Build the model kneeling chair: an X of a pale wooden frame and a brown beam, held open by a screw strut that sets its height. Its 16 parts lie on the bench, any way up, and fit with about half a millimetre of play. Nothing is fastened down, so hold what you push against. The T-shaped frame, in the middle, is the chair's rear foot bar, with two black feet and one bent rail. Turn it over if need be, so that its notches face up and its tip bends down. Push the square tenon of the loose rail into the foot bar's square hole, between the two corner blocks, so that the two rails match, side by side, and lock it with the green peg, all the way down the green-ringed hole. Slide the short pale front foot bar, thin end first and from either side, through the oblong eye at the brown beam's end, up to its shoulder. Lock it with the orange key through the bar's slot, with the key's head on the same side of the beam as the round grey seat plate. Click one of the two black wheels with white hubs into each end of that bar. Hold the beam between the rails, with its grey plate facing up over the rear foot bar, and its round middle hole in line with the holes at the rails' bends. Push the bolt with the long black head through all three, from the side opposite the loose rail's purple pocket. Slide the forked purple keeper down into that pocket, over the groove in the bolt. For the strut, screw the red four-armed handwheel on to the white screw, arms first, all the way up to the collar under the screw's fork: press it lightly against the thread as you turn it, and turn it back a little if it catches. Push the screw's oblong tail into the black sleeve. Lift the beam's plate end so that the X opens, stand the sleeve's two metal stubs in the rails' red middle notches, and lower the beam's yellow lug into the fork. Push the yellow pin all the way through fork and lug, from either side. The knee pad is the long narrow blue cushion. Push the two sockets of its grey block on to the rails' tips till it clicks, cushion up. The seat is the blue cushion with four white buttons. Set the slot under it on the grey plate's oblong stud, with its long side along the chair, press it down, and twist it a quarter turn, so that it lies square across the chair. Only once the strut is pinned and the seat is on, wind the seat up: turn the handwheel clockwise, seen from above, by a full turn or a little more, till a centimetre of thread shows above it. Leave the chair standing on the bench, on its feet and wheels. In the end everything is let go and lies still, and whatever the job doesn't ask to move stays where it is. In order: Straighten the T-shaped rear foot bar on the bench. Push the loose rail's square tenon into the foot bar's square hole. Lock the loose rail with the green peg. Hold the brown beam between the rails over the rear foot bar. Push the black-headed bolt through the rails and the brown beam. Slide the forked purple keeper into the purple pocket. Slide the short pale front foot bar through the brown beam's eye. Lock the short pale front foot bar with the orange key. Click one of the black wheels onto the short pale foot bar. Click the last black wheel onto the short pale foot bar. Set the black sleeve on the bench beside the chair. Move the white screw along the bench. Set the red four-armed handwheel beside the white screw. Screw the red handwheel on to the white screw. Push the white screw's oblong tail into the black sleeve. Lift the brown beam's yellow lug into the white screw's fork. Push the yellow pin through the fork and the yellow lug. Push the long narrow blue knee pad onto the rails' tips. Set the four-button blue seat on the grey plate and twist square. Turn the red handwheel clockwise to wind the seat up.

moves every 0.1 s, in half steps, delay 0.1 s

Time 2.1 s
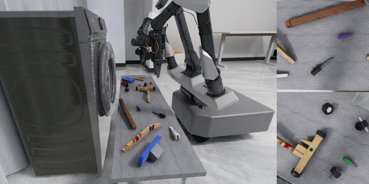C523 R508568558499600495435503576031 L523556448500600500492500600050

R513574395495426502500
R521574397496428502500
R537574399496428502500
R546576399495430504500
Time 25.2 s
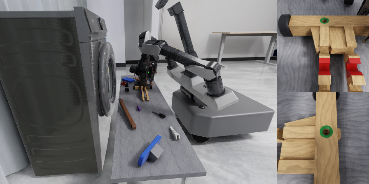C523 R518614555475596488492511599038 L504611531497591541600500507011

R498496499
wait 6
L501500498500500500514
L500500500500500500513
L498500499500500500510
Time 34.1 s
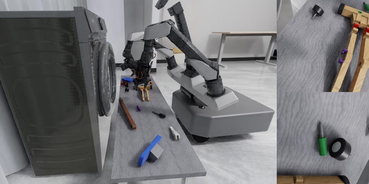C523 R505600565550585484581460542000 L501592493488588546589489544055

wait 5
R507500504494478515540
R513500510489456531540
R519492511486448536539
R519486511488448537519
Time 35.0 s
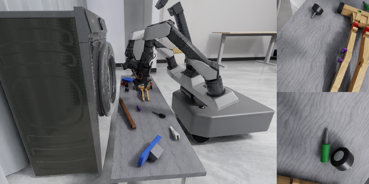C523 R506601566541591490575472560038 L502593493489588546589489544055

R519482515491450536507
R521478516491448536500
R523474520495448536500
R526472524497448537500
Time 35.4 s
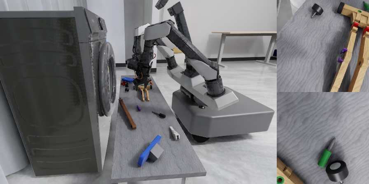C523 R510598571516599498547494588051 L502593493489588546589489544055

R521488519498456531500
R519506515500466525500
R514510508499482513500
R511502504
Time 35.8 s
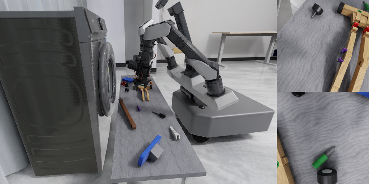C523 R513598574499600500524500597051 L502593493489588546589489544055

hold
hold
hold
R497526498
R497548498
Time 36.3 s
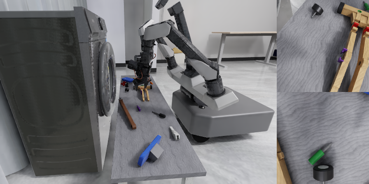C523 R513598574498600499524501597051 L502593493489588546589489544055

R504554500
R509546505503500495500
R507538504
R505530503
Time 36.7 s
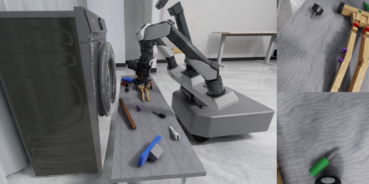C523 R512608573497600500523501597051 L502593493489588546589489544055

R505524503
R505516503
R502514504
R502516504
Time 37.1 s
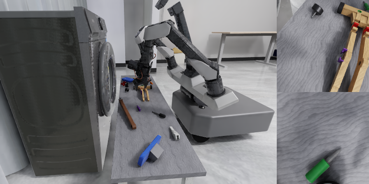C523 R512611573498600500523501597051 L502593493489588546589489544055

R502518501
R502518501
R503512502
R503506502
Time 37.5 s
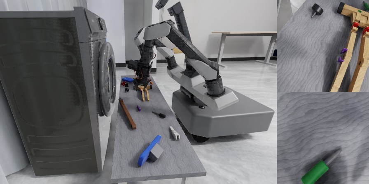C523 R513614574498600500523500597051 L502593493489588546589489544055

hold
hold
hold
R500500500498500499460
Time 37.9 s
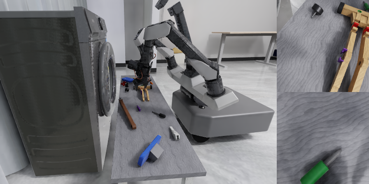C523 R513614574498600500523500597051 L502593493489588546589489544055

R499500502500500500460
R499500502500500500464
R500500500500500500468
R500500500500500500468
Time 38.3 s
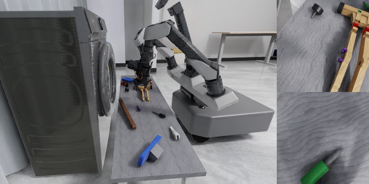C523 R513614573498600499523501597033 L502593493489588546589489544055

R500500500500500500468
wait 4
R498470503
R495442509
R473444528
R454464545499500502490
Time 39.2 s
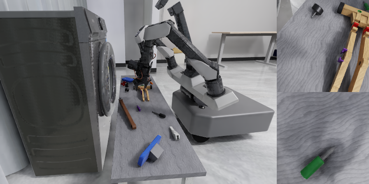C523 R512607576499600500522500598033 L502593493489588546589489544055

R453478551
R457488556
R461496561
R466500561
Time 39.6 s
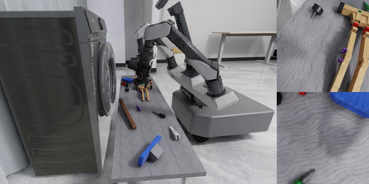C523 R504605587499600500522500598033 L502593493489588546589489544055

R472502549
R483516530
R492526514
R498530508498500499490
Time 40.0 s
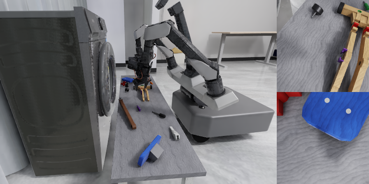C523 R500606594499600501523500597033 L502593493489588546589489544055

R497524505
R497520505
R496512502
R497512501
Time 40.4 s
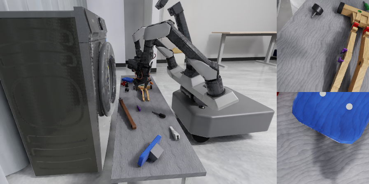C523 R500611595500600500523500597033 L502593493489588546589489544055

R497514498
R499516497
R499514497
R499508497
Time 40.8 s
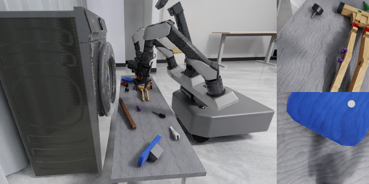C523 R500613595499600500523500597033 L502593493489588546589489544055

R498504499
hold
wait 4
R499500497499500502520
R498500499499500502520
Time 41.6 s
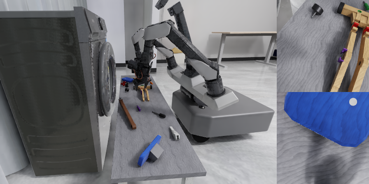C523 R499614595499600500523500597034 L502593493489588546589489544055

R503500499500500500516
hold
hold
hold
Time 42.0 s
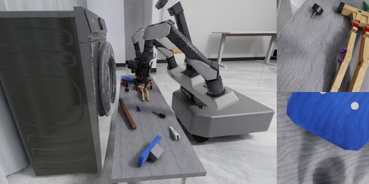C523 R499614595498600500523501597051 L502593493489588546589489544055

hold
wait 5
R500470500
R502442501
R512448491515520497500
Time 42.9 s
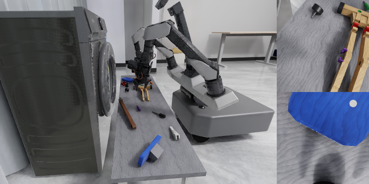C523 R500610595499600500523500597051 L502593493489588546589489544055

R525470480529538493500
R533488461532538504500
R527494460535538520500
R528488454529534535479
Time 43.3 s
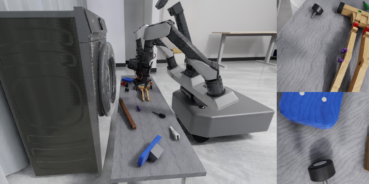C523 R504605592499598521551482584051 L502593493489588546589489544055

R521482450527530545479
R522478448526528547489
R522480446526528547500
R524482433525526544500
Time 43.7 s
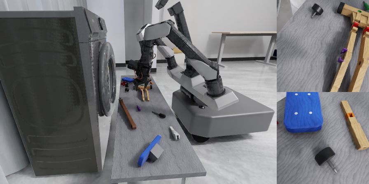C523 R508600583474584547581492559031 L502593493489588546589489544055

R520486417526522543500
R514510414516508521500
R512536417507496499500
R509528457
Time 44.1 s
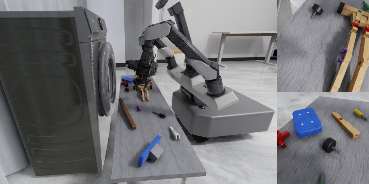C523 R511600567465572560587502549031 L502593493489588546589489544055

R504514484
R502502501
hold
hold
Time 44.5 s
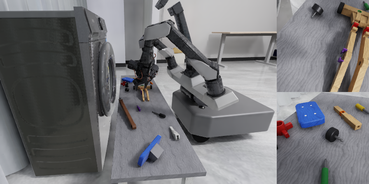C523 R512602565465572559587501550031 L502593493489588546589489544055

R492520514500502500500
R485538522498504499500
R487542527501506498500
R495524518
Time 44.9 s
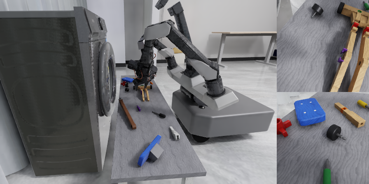C523 R509607567466573560588502548031 L502593493489588546589489544055

R495520513
R492522514500502500500
R493522517
R497518514
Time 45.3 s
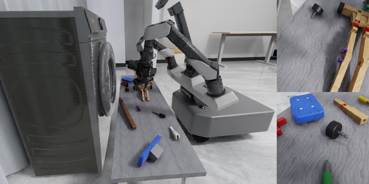C523 R508610569467573560588502547031 L502593493489588546589489544055

R497512510
R497510510
R497510510
R496512511
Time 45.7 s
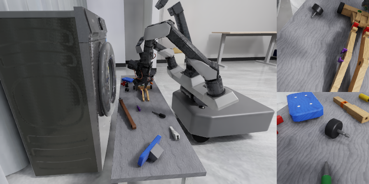C523 R507613571467573560588501547031 L502593493489588546589489544055

R496512511
R497508510
R499504506
hold
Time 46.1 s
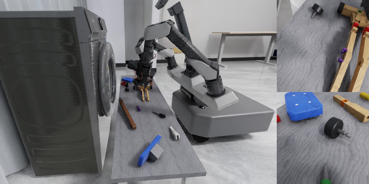C523 R507614573467573560588501547031 L502593493489588546589489544055

hold
hold
R500500500500500500469
R500500500500500500469
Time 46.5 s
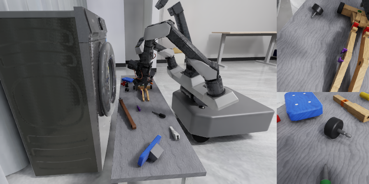C523 R507614573467573560588501547016 L502593493489588546589489544055

R500500500500500500484
R500500500500500500490
R500500500500500500490
R500500500500500500490
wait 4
R500470500495504497490 L505508540506516506500
R501438498492506493490 L510518579512530511500
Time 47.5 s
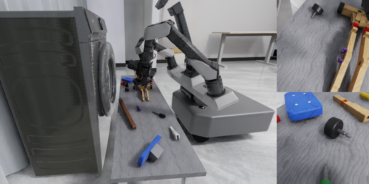C523 R507614573468573560589501546010 L502593494489588546590489543055

R494426494476520482491 L521524601517536514500
R491432488459532470490 L528524601517536514500
R479428481447536472490 L532522598515536513500
R475424472439534477490 L533520599516536516500
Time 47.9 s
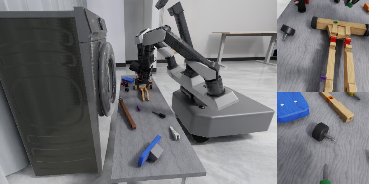C523 R509602571497591542594489531010 L506597514494581559599496516055

R474428469435532481491 L523512561511520509500
R475436467434532483491 L511506520503506502500
R478464467433530488491
R479488465432528489491 L496496502
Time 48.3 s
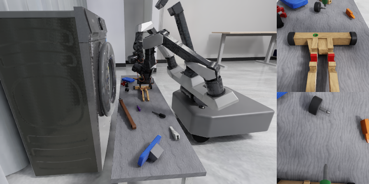C523 R506591562516598493597486517010 L510599522496577563600499506055

R485522471433522492491 L496496502
R489546475433520497491 L497496501
R497542489434518504491
R502528501435514509491
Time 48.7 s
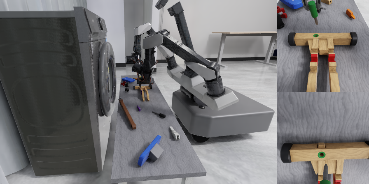C523 R502594555514584447599491512010 L509599522496577563600500506055

R504518509451510509491
R505520512469508506491
R503512506486504501491
R504508505
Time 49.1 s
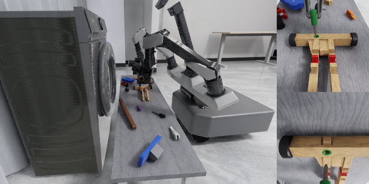C523 R502597555505563423600501507010 L509599522496577563600500506055

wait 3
L499506506501498498500
L497512514499496497500
L498528524
L504538530
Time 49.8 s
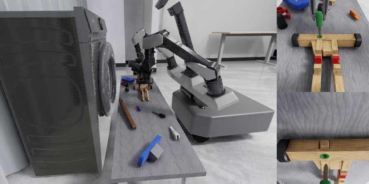C523 R503598556505563422600500507010 L508600524495577563600500508055

L507536525
L504530521
L501524519
L504522518
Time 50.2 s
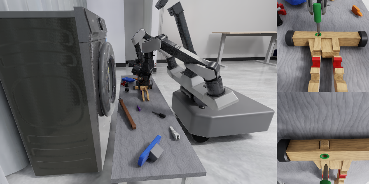C523 R503598556505563422600501507010 L508605528495578563600500508055

L504520514
L505516512
L503514511
L503516511
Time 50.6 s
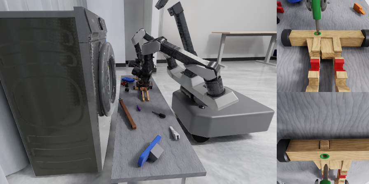C523 R503598556505563422600501507010 L508608530495578563600500508055

L503516511
L503514506
L504508505
L503504502
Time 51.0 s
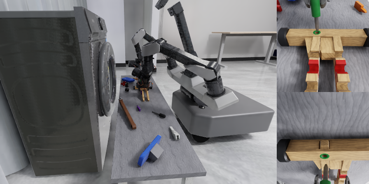C523 R503598556505563422600501507010 L508610532495578563600500508055

L503502502
L503504502
L503504502
L502502501
hold
L500500500500500500460
L502502501500500500460
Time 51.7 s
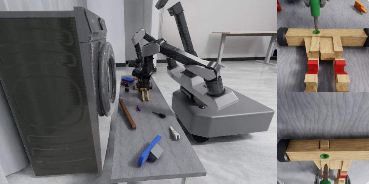C523 R503598556505563422600500507010 L508610532495578563600499508042

L500502500500500500460
L500500500500500500460
L500502500500500500460
hold
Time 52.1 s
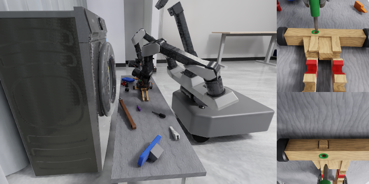C523 R503598556505563422600501507010 L508610532495578563600499508042

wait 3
R498500499507500504491
R497498501515500506491
R497496501515500506491
R497494501515500506491
R500502500510500503491
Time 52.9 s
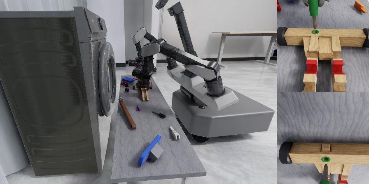C523 R502598557502570429600504507010 L508610532495577563600499508042

R502504497
R501506498
R503504499
hold
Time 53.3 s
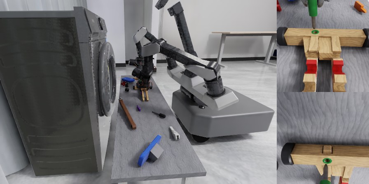C523 R502599557501572430600505507010 L508610532495577563600499508042

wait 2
R501504498
R501506498503500499491
R501510498
R499512497
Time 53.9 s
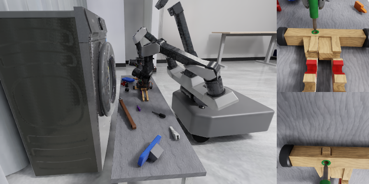C523 R502600556501572431600505507010 L508610532495577563600499508042

R498514499
R500514500
R500508500
R500504500
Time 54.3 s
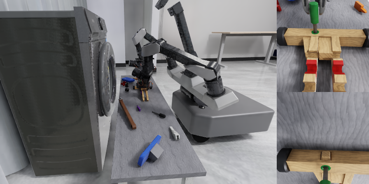C523 R502602556502572431600505507010 L508610532495577563600499508042

hold
hold
R500508500
R499514497
R501518498
